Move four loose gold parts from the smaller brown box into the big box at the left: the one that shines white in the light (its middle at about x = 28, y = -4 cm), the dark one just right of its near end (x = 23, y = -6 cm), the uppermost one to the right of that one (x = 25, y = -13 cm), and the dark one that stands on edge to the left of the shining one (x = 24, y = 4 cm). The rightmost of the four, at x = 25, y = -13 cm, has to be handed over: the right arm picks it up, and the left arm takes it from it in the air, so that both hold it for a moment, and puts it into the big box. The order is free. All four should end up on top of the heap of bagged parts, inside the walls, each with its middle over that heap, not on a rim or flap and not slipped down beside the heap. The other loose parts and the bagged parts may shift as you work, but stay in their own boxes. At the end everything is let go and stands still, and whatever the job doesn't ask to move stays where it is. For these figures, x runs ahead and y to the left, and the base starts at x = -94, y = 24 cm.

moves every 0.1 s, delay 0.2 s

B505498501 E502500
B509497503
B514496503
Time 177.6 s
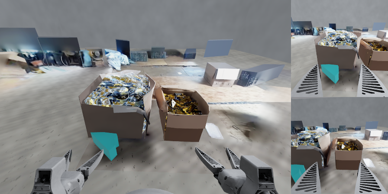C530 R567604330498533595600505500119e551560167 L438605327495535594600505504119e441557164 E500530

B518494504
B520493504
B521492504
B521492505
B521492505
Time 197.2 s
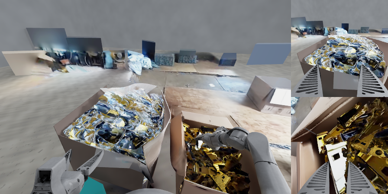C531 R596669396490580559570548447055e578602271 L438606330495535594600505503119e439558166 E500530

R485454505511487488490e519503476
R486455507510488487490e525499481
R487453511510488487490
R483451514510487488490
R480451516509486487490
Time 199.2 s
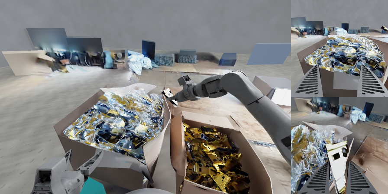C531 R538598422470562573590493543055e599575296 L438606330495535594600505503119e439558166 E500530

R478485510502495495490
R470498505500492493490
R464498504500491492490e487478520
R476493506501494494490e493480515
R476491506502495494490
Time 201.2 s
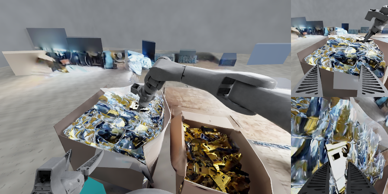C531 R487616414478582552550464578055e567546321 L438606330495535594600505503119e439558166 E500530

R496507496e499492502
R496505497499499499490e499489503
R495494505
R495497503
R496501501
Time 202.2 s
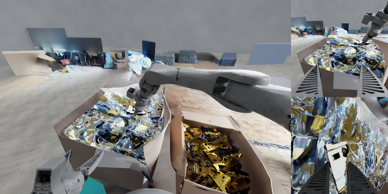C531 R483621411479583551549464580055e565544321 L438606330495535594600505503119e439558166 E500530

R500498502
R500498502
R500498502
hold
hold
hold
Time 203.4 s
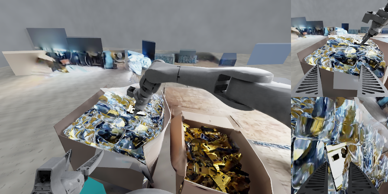C531 R484618411478583552549463579066e568542322 L438606330495535594600505503119e439558166 E500530

R541470513498504514500e557485491
R543475515498505515500
R539483510497504513500
R534486507496504511500
R535489506496504510500
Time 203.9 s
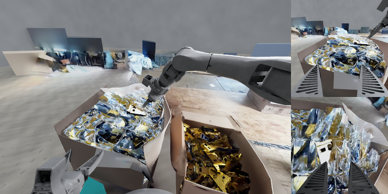C531 R500603414466580550557476578067e587536318 L438606330495535594600505503119e439558166 E500530

R537492504495504510500
R539494503495505510500
R526496503497503506500
R525501499496503505500e511508492
R531503496494504505500e512509490
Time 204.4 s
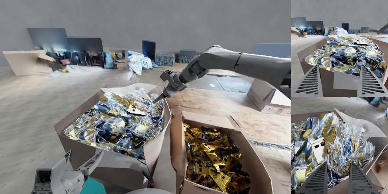C531 R516598416456577546565492576067e601536312 L438606330495535594600505503119e439558166 E500530

R541510494492505505500
R527507496495503504500
R526507497496504503500
R530511493495504504500
R536513491493505504500
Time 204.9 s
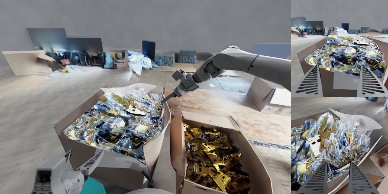C531 R530598415451577542569505572067e607538307 L438606330495535594600505503119e439558166 E500530

R524509494495504503500
R523511494496504502500
R527516489494504502500
R533519488494505502500
R523513492496504501500e506509493
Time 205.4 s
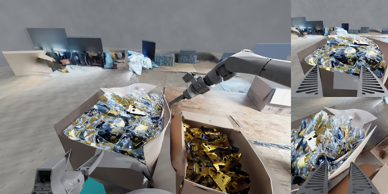C531 R544602412449577539573515566067e612539303 L438606330495535594600505503119e439558166 E500530

R522515490496504501500e505510492
R526523485494505501500
R531526485494506501500
R519516490496504501500
R518518489496504501500
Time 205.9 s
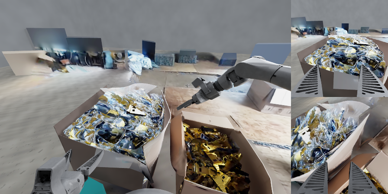C531 R557609408451578538578521559067e616542298 L438606330495535594600505503119e439558166 E500530

R521523486495505501500
R526528485495506500500
R517519490497503500500
R515520489497503500500
R519526488497505500500
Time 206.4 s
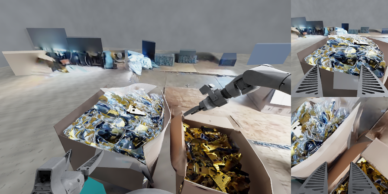C531 R567618404453580536582525551067e619545294 L438606330495535594600505503119e439558166 E500530

R521532485496506500500
R513522489497503500500
R511522489497503500500
R514528488497505500500
R517535484497506499500e503516487
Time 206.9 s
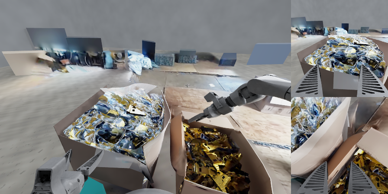C531 R575628399455582536586527544067e621548289 L438606330495535594600505503119e439558166 E500530

R510524488498503500500e502513491
R508531484496503500500
R510533487497504499500
R511537485497505500500
R506525489498503500500
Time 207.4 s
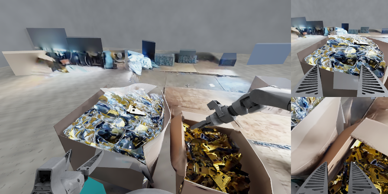C531 R581639396458583537588528537067e622552285 L438606330495535594600505503119e439558166 E500530

R505527490499503500500
R503532490499504500500
R504540485498504500500
R502526489498503501500
R500527490498503501500
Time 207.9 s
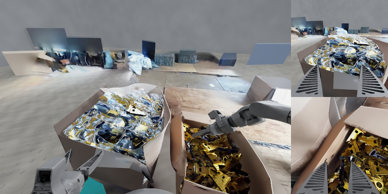C531 R585655391461584538591528530067e623558281 L438606330495535594600505503119e439558166 E500530

R498533492499503501500e495519493
R497538489499503501500e494521492
R498533486
R496524490
R495521494
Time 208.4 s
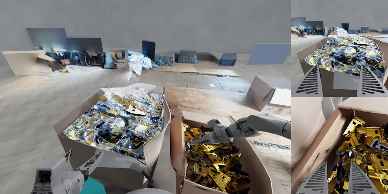C531 R585668388462584540592530524067e621564279 L438606330495535594600505503119e439558166 E500530

R496521494499501500500
R497517495
R496514495
R496512496
R498510496
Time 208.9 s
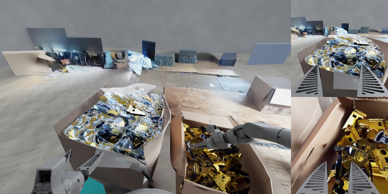C531 R584677386463584540592530523067e619568278 L438606330495535594600505503119e439558166 E500530

R498509496
R498509496
R498509496
R498509496
R498507496
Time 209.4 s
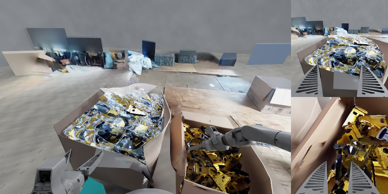C531 R583680386463584540593530523067e618570278 L438606330495535594600505503119e439558166 E500530

R499504497
R499503497
R499503497
R499503497
R499503497
R499502498
hold
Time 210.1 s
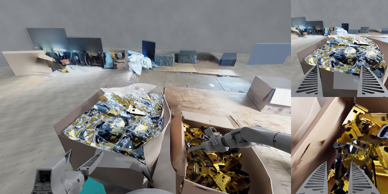C531 R583682385463584540592530523067e618570278 L438606330495535594600505503119e439558166 E500530

hold
hold
R495510503500502499485
R491517506500503497485
R487517507500502498493
R491509505
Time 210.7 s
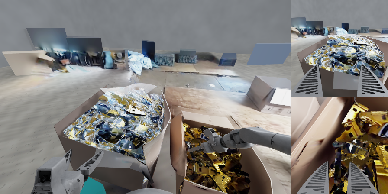C531 R582685386465585540593529522056e616572279 L438606330495535594600505503119e439558166 E500530

R495508504
R497509505
R496509504
R496507504
R497506503
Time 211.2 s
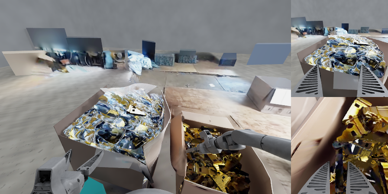C531 R579690388466585540594528520052e612575282 L438606330495535594600505503119e439558166 E500530

R497505503
R498505503
R498505503
R498504503
R498502503
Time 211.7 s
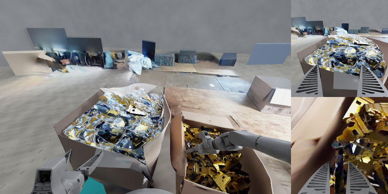C531 R578693389466585540594528520052e609577283 L438606330495535594600505503119e439558166 E500530

R499500502
hold
R500499502
R501499502
R501499501
R500498501
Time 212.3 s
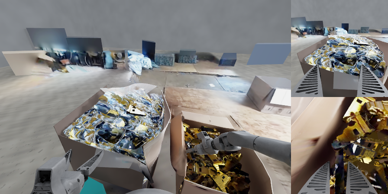C531 R577695390466585540594528520052e608578284 L438606330495535594600505503119e439558166 E500530

hold
hold
hold
R501499501500501499460
R500500501500501499460
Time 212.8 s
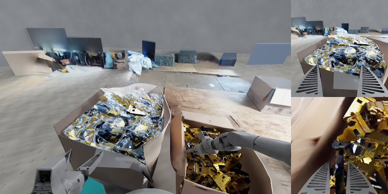C531 R577694390466585540594528521052e608578284 L438606330495535594600505503119e439558166 E500530

R498500500500500500467
R499500499500500500475
R500500499500500500475
R500500500500500500475
R502497491496500499490
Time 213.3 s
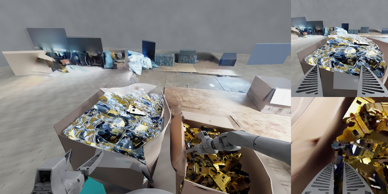C531 R577694390467585541594527520026e608578284 L438606330495535594600505503119e439558166 E500530

R504493482492500498490
R506489480491500498490
R507489480491500498490
R510478486498500499490
R511467493506500501490
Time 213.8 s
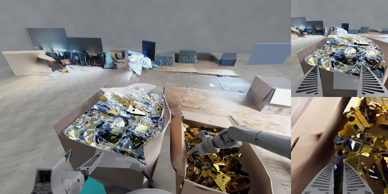C531 R578692384468589532595527517026e611574284 L438606330495535594600505503119e439558166 E500530

R514464495509500502490
R516466493509500502490
R511480496505500501490
R506495497
Re500504496
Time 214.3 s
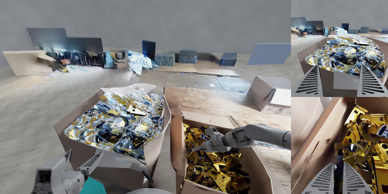C531 R583676380466585540594528520026e622566273 L438606330495535594600505503119e439558166 E500530

Re500504496
R500507492
R500505495
R500499502
hold
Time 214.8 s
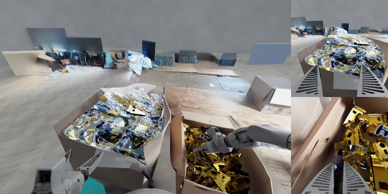C531 R583675379466585540594528520026e623566272 L438606330495535594600505503119e439558166 E500530

hold
hold
hold
hold
hold
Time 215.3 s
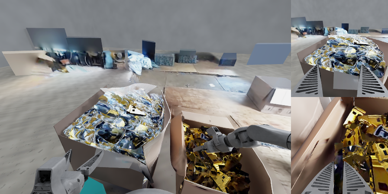C531 R583675380466585540594528520026e624565272 L438606330495535594600505503119e439558166 E500530

R505477506
R510455511501500499490
R512442518503498496490
R511442518503496494490
R507441521505494493490
R504442522507493493490
R499443523509491493490e501492505
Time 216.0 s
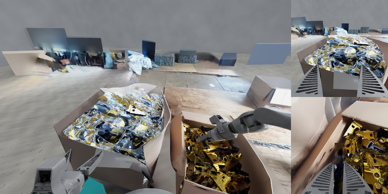C531 R586653386469586541594522526026e626558273 L438606330495535594600505503119e439558166 E500530

R494444524510490493490e500495505
R486460515508490494490
R481457521510490495490
R476452529513489495490
R471454530514489494490
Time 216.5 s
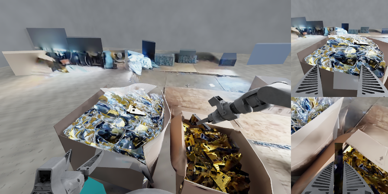C531 R583627397471582550590505543026e627553276 L438606330495535594600505503119e439558166 E500530

R464457532515489494490
R460461532516489494490e490510514
R463471527514490495490e489513513
R464492515508492497490
R467490516508493497490
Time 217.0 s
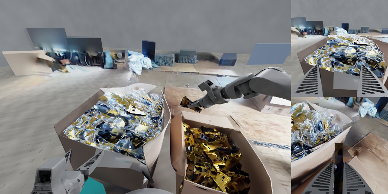C531 R569605412470570565580481557026e624553282 L438606330495535594600505503119e439558166 E500530

R478491512506495498490
R477490513507495497490
R472490517509495496490
R465488519509494496490
R476492512506495498490
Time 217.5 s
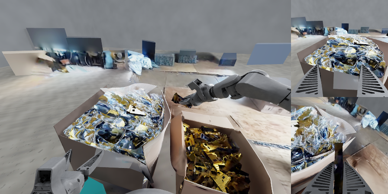C531 R557602418467564569573471562026e621557285 L438606330495535594600505503119e439558166 E500530

R476492513506496498490e489510509
R472495516508495496490e485512511
R465500515507494496490
R476500509505496498490
R475495511505497498490
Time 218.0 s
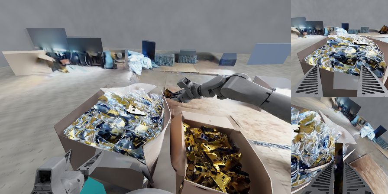C531 R542599426465556575563456563026e614562291 L438606330495535594600505503119e439558166 E500530

R471498515506496496490
R465498517507495496490
R476495513505496498490
R475497512504496498490
R471500515505496496490
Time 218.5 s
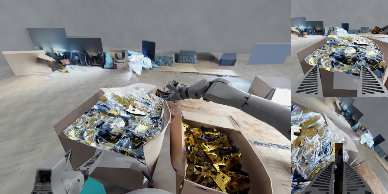C531 R528600432462551577556446563026e606565297 L438606330495535594600505503119e439558166 E500530

R464501515505496496490
R475498511504497497490e481506510
R475499510503497497490e480505510
R470507511501496497490
R464509513501496496490
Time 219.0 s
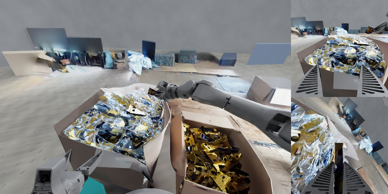C531 R516601438461548579548438562026e597567303 L438606330495535594600505503119e439558166 E500530

R475500511502497498490
R474502509501497498490
R472508512500497496490
R467508512500496496490
R475502509500497497490
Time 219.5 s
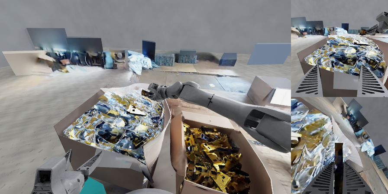C531 R503606443460550577541435564026e586567308 L438606330495535594600505503119e439558166 E500530

R480503507
R483506507
R484507505
R487505504
R490504504
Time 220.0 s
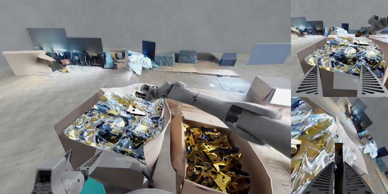C531 R492611446460552575537435566025e575566312 L438606330495535594600505503119e439558166 E500530

R492503504500499499490
R493502503
R494500503
R494501502
R495501503
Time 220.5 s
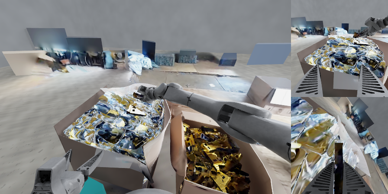C531 R488614448459553574536435566025e569566313 L438606330495535594600505503119e439558166 E500530

R494501503
R496500502
R498498501
R500498501
R500498501
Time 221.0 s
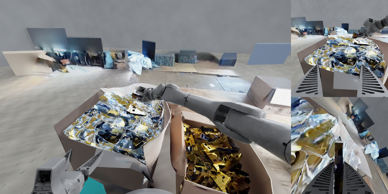C531 R486615448459553574536435567025e567566313 L438606330495535594600505503119e439558166 E500530

R500498501
R500498501
R500498501
R500498501
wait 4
R502498498500500500540
R503496495500500500540
R518484485499501500540
